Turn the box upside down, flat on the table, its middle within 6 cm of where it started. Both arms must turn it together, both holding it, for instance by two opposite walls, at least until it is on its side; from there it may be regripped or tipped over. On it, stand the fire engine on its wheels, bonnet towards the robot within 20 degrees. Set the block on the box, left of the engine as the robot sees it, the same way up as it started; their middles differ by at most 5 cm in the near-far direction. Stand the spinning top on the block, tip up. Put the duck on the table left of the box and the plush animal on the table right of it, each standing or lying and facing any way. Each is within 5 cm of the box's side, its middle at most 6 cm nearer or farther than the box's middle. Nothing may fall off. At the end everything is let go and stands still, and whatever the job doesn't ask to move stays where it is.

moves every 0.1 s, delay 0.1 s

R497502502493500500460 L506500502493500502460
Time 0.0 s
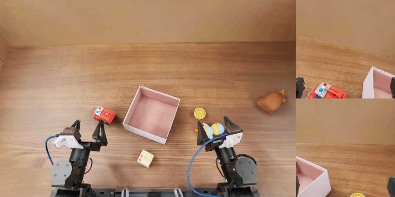C566 R554666302479504598598508520096 L447665301512505599595469490096

R493505504486500500460 L512500505486500505460
R490502507480501500477 L515494508482499508478
R491492508481504501500 L511478511485497510500
R493489510481507502500 L509475514485496511500
R494491512481508502500 L510476517484496511500
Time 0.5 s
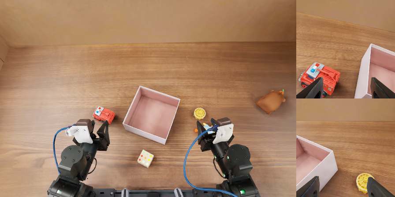C566 R549673303476534591597512521053 L456670302516537591597477492053

R494491513481509502500 L512477520485497510500
R492492514481510502500 L514476522486497509500
R490492515482510503500 L516477525486499509500
R489491516482511503500 L519477527485500508500
R488492517482511503500 L521479531485502508500
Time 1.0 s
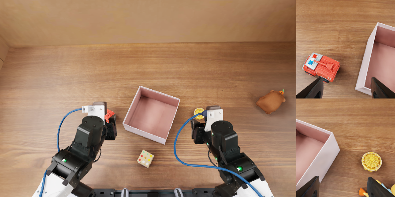C566 R544677306483565574598515509053 L462670308508568573600493496053

R486491518482511503500 L523481533486503507500
R485493519482512503500 L525484535486505506500
R483493520483512503500 L527487537485508505500
R482494521484513502500 L529493538484510504500
R482496520483513502500 L528497539484512503500
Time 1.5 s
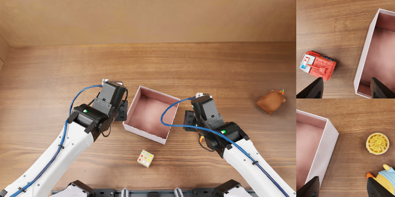C566 R539680311492587548599513492053 L471671319500588548599505490053

R481497521483513501500 L527504539484513502500
R479498521483512502500 L524508538484513501500
R482497516490509503500 L517504529490509500500
R483498514491509503500 L515505525492509499500
R484497512491508502500 L513504521492509499500
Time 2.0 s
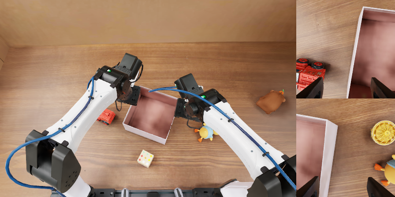C566 R534682315500597525597507477053 L479677329500597524597506477053

R483498514491507502500 L513507523492508498500
R485499511494506502500 L510507519494507498500
R487498510495505502500 L508505516495506498500
R488498509495505501500 L507502514496505498500
R488498509495504501500 L507502515497505498500
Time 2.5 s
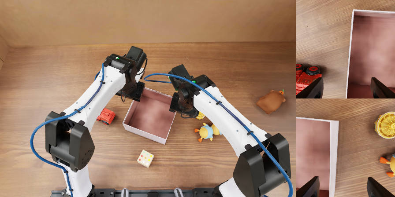C566 R531683318502599512595502470053 L482681333500599511595503469053

R489499508496504501500 L506504514497504499500
R489498508497504501500 L505504513497504499500
R489498508497504501500 L505504512497504498500
R489499508497503501500 L505504512497503498500
R491499507498503501500 L504502512498503498500
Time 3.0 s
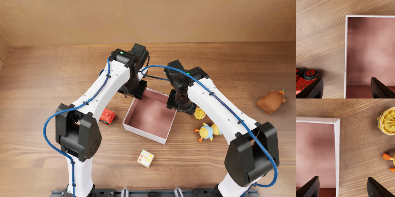C566 R529684320502600505594500466053 L483685335500600503594501465053

R492498505 L503500511
R493497505 L502498510
R494497504 L501496509
R494497504 L501496509
R494498504 L501496509
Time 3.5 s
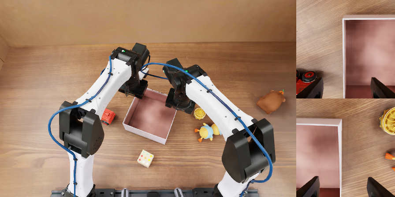C566 R528684320502600504593499464053 L484685335500600502593500464053

R495498503 L501498507
R497499502 L501500504
L501501502
hold
hold
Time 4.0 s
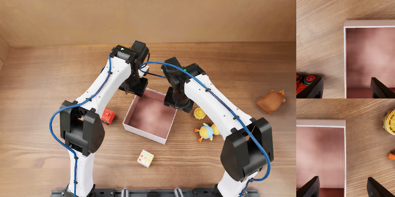C566 R527684321502600505593500464053 L484685337502600503593500463053

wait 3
R497510490495500501500 L495510491496500502500
R494520480491500503500 L491520481492500503500
R494533477488500504500 L490534478489500505500
R497543476486500503500 L490542478487500505500
R499547484487500503500 L494544486488500505500
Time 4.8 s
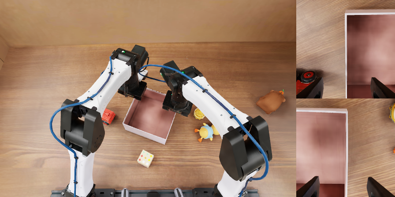C566 R525690317498600496593500464053 L482691333498600495593500463053

R501547488488500503500 L496548489488500505500
R503532491492500503500 L497535491492500503500
R505518492494500502500 L497520493495500502500
R506507494497500501460 L497507494498500501460
R507506496498500500460 L498505494498500501460
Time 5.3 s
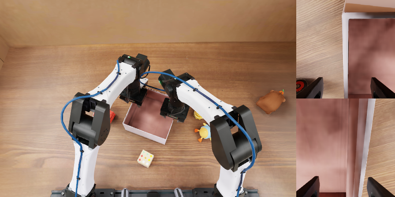C566 R523701315496599488593500464032 L481702332495599487593500464031

R507506496498500500468 L498505494498500501468
R507506496498499500486 L498505494498500501486
R504505497 L499505494
R504505497 L499505494
R505498497 L499498494
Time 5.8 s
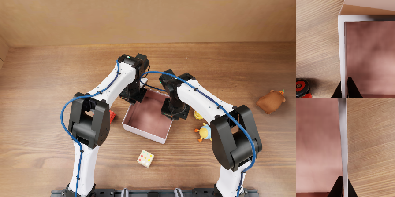C566 R524701315496599487593499464003 L481702332494599487593501464003

R504491497 L499491494
R506480505507497497497 L501480499507499497498
R507468514516495495497 L502468504515497494498
R508461521523494493497 L501461507521495492498
R509456526528493491497 L501456511525494492498
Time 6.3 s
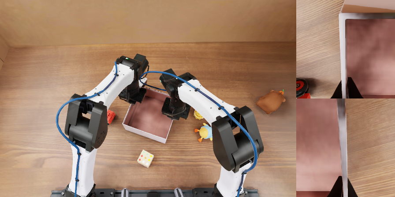C566 R525697317499600494594499467003 L482698333500600497594499467003

R508460527530493491497 L499458511526494493498
R507463526529493491497 L497463510525494494498
R507466524528494491497 L497468508524494495498
R506467523528494492497 L498469508524494495498
R506468523529494492497 L497471508524494495498
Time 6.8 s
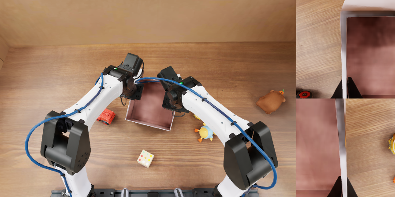C566 R526689327507595530597501475003 L482688340509594532597500475003

R506469523529494492497 L496473508525493495498
R506470522529493492497 L496476507524493495498
R505472521528493492497 L496479506524493495498
R505474520528494492497 L496482506524493496498
R504475520528494492497 L495484505523493496498
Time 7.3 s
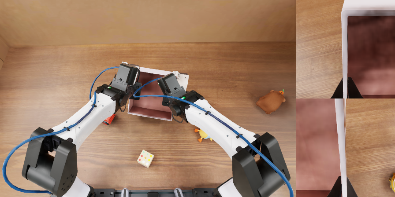C566 R526684338508577563599502484003 L481683346511575565599501483003

R502478519527494493497 L494487505523492497498
R501480518527494493497 L493490505523492497498
R500483517527495494497 L493494505523492497498
R498488517526494495497 L491497505523492498498
R496496518524494496497 L490505505521492499498
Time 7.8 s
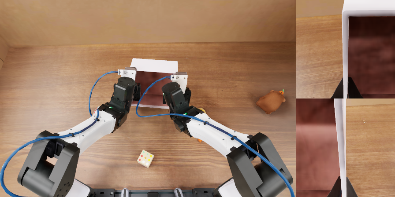C566 R526680347505545589600502494003 L480678351508544590600501491003

R495507517522494496497 L491516505519492500498
R493516516520494496497 L490525506518492500498
R492520516520494497497 L489528506518492500498
R494523510512495498497 L492530502510494501498
R495524504504496499497 L495530499502496502498
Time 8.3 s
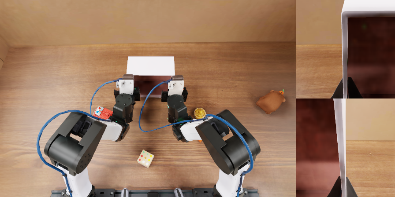C566 R524687355500514599600500500003 L478686355502514599600499498003

R497514501 L497520498499497501498
R497511500 L497519498498498501498
R497511500 L497519498497498501498
R497511500498498499497 L497519498496498501498
R497511499497498499497 L497518498495498500498
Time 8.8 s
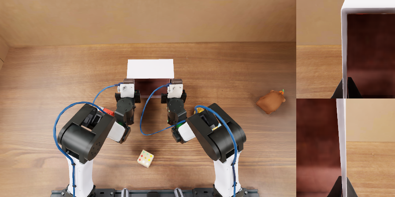C566 R524688355500510599600500500003 L478687355501510600600500499003

R497511499497498499497 L498518498495498500498
R497511499497498499526 L497518498495498500526
R497511499497498499526 L498518498495498500526
R499504488495495498517 L498511486494502501517
R501489477496492499500 L498491475496506501500
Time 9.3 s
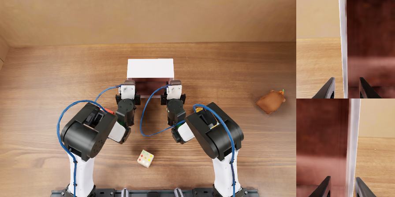C566 R523694354497517599600497504028 L477694354500517599600503499028

R503476467497489499500 L500478466497511501500
R501462466500487501500 L505462465500514499500
R508463474499484500500 L498462474499518499500
R516468483496481499500 L489467481496522501500
R522470494495478498500 L481470492495525502500
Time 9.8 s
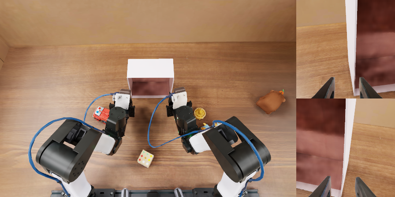C566 R528691341482531593598494521028 L471692340512532594599505486028

R520469499496475498500 L484469497496529502500
R509470506497472498472 L495470505497532502472
R499466514498470498472 L505464515499534502472
R488459525501469499491 L516455528503535501491
R483456531503469499500 L519452533505534501500
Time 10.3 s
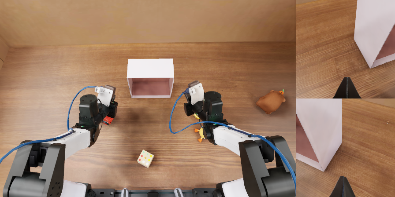C566 R538690342460551576588500547000 L461691341536553577591499458000

R481460532503470498500 L520458533504532502500
R484471528502474497500 L517468529503528503500
R487474523503479497500 L514471525505524502500
R488475520505483498500 L513471522507519502500
R489477517506487499500 L513474518507515501500
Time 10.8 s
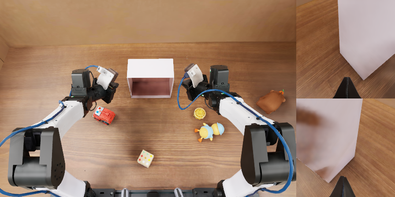C566 R533684351441558556570504571000 L466686350556559558575495434000

R490480515506490499500 L512476516507512501500
R491482513505493499500 L512478514506511500500
R492482513504494499500 L512478514506510500500
R491482513504494499500 L512478514506509500500
R490483514504494499500 L512478514506509500500
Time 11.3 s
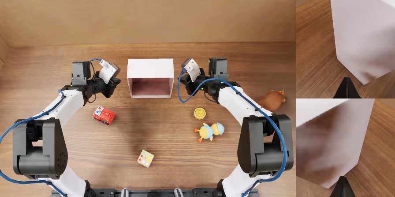C566 R531683354436559549563504577000 L467685353560561552568495427000

R492484511504495499500 L511479511506508500500
R494485509505497499500 L511480509507507500500
R494485507505498500500 L510481507507506499500
R495485507505498500500 L509481507506505499500
R495485507505498500500 L508481507506504499500
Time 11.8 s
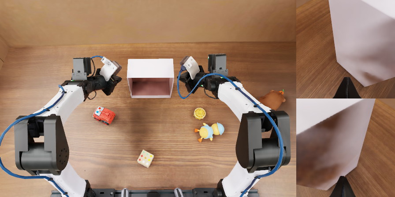C566 R531683355436560547561504579000 L468684354561562549566495425000

R495485507505498500500 L508481507507504499500
R495488505504499500500 L507484505506503499500
R496492502 L504488503504502499500
R497495500 L502490503503501500500
R499495501 L501493502
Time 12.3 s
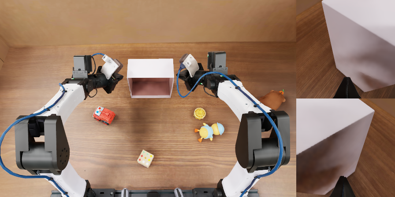C566 R529680357435559548560501580000 L470681356563559550563497423000

R500495501 L500496501
R500496501 L500497500
R500496501 L499497500
R500496501 L499497500
R501496501 L499497500
R501497501 L499497500
R501497500 L499497500
R501497500 L500497500
R501497500 L499497500
R501498500 L499498500
R501498500
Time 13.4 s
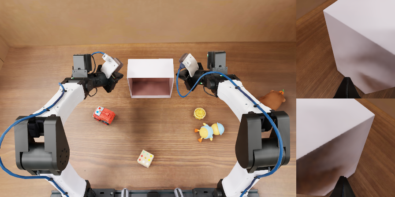C566 R529679357435558549560501580000 L470680356563559550563498422000

hold
hold
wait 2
R489502498 L513501500500501500500
R477502495 L526501500500502500500
R466505486498497500500 L537503492499505500500
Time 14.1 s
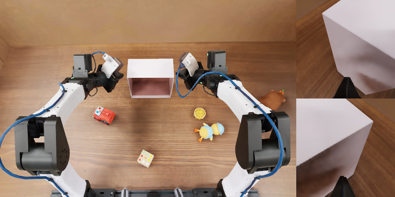C566 R526678358435557550560498580000 L474679356564558550562500421000

R463510478496495500500 L540506485498507499500
R468512477495493502500 L534506484497507498500
R467512476494491504500 L534507482496509496500
R466513475493489505500 L536507479496510494500
R466512468493489506500 L536507472495511493500
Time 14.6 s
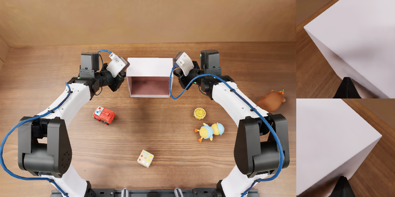C566 R525677358441559555564492577000 L475679357558561554564506424000

R467512462493488506500 L536508465495512492500
R468511449493488506500 L535505452494512492500
R469509440492488507500 L535504442494512491500
R471513433492488507500 L534508435494512491500
R472517433492489507500 L533511434494512491500
